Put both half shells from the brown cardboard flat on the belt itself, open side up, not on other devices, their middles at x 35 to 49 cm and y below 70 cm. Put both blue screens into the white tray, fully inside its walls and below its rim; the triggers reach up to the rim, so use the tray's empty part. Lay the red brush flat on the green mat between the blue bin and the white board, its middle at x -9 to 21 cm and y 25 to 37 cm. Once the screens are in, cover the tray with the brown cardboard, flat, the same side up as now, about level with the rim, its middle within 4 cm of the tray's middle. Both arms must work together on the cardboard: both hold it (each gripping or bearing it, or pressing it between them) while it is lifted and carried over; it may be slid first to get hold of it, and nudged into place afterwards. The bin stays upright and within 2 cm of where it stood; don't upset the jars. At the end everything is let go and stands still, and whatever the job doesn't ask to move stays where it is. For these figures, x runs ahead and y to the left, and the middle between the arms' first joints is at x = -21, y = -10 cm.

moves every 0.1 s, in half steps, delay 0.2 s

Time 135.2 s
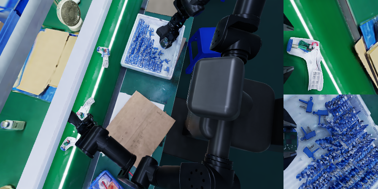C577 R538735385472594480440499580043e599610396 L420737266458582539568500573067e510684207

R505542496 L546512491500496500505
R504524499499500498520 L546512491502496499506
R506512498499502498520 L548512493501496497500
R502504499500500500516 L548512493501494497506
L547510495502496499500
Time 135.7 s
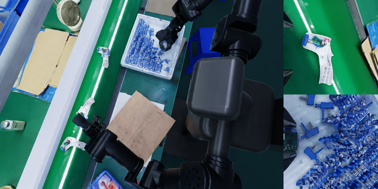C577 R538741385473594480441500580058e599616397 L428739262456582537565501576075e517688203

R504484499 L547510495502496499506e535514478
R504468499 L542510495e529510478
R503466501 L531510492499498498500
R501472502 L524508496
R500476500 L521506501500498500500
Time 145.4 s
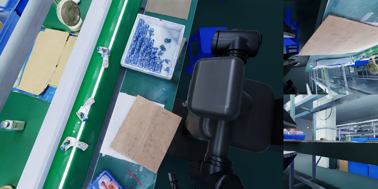C577 R569749291405500467500600500042e617683356 L541736195484526595514405529040e587646149

L437476527481502513500
L436480529479502513500
L434484530478500511500
L435486534479500513500
L435488534479502513500
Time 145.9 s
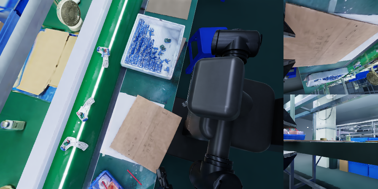C577 R569749291405500467500600500042e617683356 L525732202480544588523415547040e587643148

L435490538479502513505
L433492539479502513505
L434496543481502513509
L434500543481502513506
L439502545481502513509
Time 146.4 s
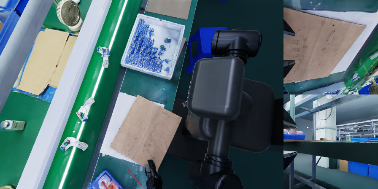C577 R569749291405500467500600500042e617683356 L508732210475559577531430564046e582646147

L439504545479504513506
L440504547479504513508
L438504548481502513506e452544507
L440504547481502513508e449546510
L438502548482502514506
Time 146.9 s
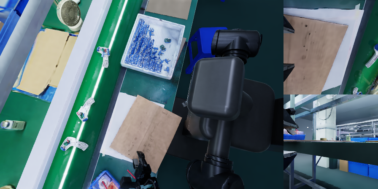C577 R569749291405500467500600500042e617683356 L493735219468570564537448577057e571655147

L438502548481504513508
L438504548481502513506
L435504544479502513509
L437506546479502513506
L435504544481502513508
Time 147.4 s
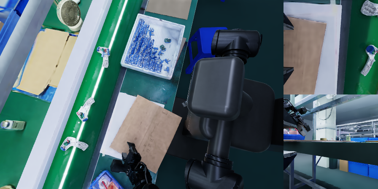C577 R569749291405500467500600500042e617683356 L477738230460578547543470585070e556667152

L435506546481502513506
L457500531488502508500
L465498528492502507506
L463504523487500506505
L463504529488500508500
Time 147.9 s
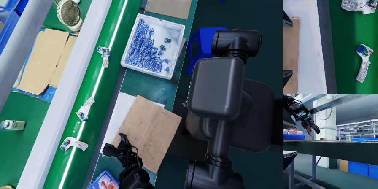C577 R569749291405500467500600500042e617683356 L466740237454581537545485588077e545676160

L475500519494500506500
L482500514494500502505
L480502511492500502505
L480500515495500504500
L485502511495500504500
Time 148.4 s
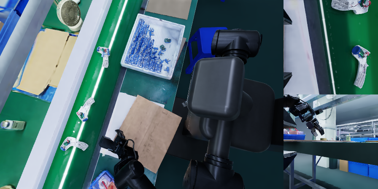C577 R569749291405500467500600500042e617683356 L459740241451581531545494589084e539680166

L486502509495500504500
L488502508494500502500
L488502508
L486502509497500503500
L491502505
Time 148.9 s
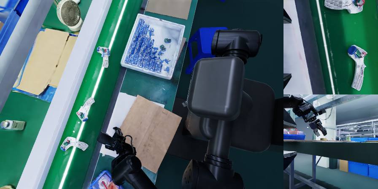C577 R569749291405500467500600500042e617683356 L456741244449582528545498589085e536682170

hold
hold
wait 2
L500516500
L500534500
L504540501
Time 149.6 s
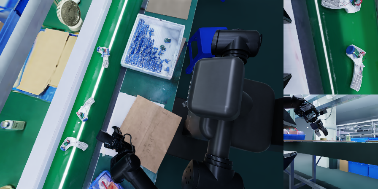C577 R569749291405500467500600500042e617683356 L454743244447581527545500589085e535683172

R501500497 L506538500
L506534500
L507530502
L519518494
R502500499 L531508486
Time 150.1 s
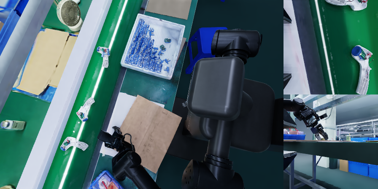C577 R569749291405500467500600500042e618683355 L454750244447581526545500589085e537684172

R504500499 L543508469499490496500
R503498497 L547510457499480496500
L553510457499476498500
R501500497 L558512458499476496500
R501500497 L563512462501478496500
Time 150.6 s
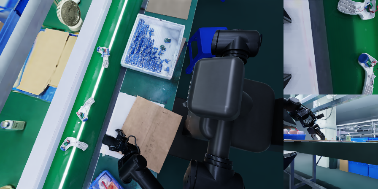C577 R569749290406500467500600500042e618683355 L461750237444580520534501594085e545683169

R503500497 L565512460501478496500
L563514467498480494500
R504500499 L560516470498482494500
L543498484508492491500
R503500497 L529480493515502487500
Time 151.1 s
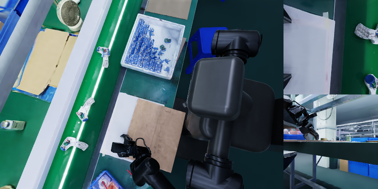C577 R570749290406500467500600500042e618683355 L472749229441580510515499599085e559681164

L534472481523506488500
R503500497 L539468466529506491500e545444452
L557480454527506487500e557434450
R504500499 L560482453527506487500
R503500497 L562484452526506489500
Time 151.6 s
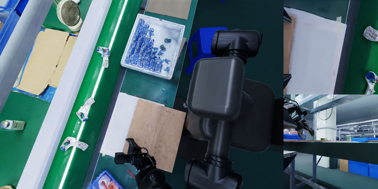C577 R570749289405500467500600500042e618684354 L481743225450581530518476595086e567672157

R503500497 L564484452526506489500
R503500497 L565484454527506487500
R504500499 L562484452525506488500
R503500497 L562486450525506488500
R503500497 L562484452527504487500
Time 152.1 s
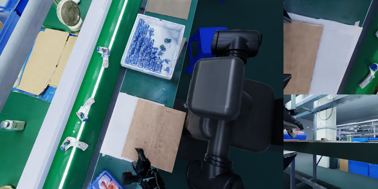C577 R571749289405500467500600500042e618684354 L496738216460574555521449584086e579656150

R503500497 L562486452527504487500
R503500497 L563488454527506487500
R503500497 L565494454525506486500
R505500496 L565496456527506487500
R506500498 L566500457527506487494e511488501
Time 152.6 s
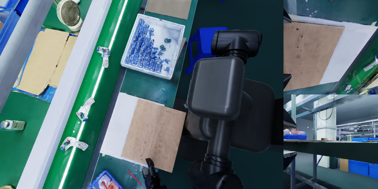C577 R572749288405500467500600500042e619684353 L511733207471559575519427565086e585645148

R504500499 L565504460527504487494e504494501
R503500497 L564506464529504486486
R503500497 L569512465529506486489
R503500497 L567516468527508487485
R503500497 L565518473527506487490
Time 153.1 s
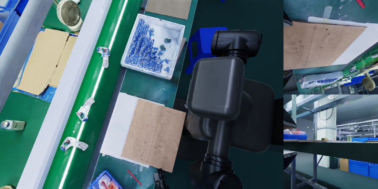C577 R573749288405500467500600500042e619684353 L527733197481538590514410541072e585644148

R503500497 L563518473530506488485
R503500497 L563518473530506488489
R504500499 L561520474527506487485
R504500499 L557520475528506489490
L533514485516504493493
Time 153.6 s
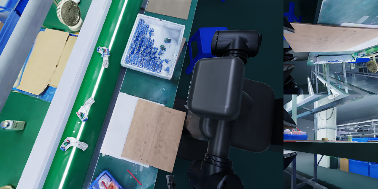C577 R573749287405500467500600500042e619684352 L544736190489514598505401515052e581651148

R501500497 L522522489511504494492
R503500497 L523524488515504495493
L518526492513502496500
L504526499
L496524501
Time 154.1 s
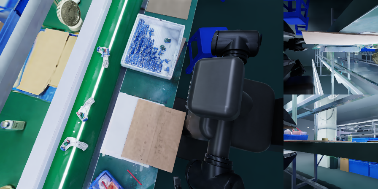C577 R574749287406500467500600500042e620684352 L553742187493500600500400500040e577660151

L496520501
R502502499 L496516501e482510502
L496514501e480506498
L500512500
L498510501
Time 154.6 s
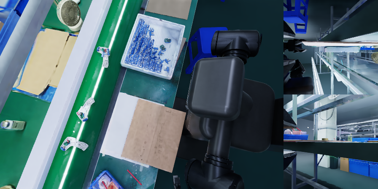C577 R574749287406500467500600500042e620684352 L552747187493500600500400500040e573666154

R499500498 L497510499
L498510501
L498508501
hold
Le492496494
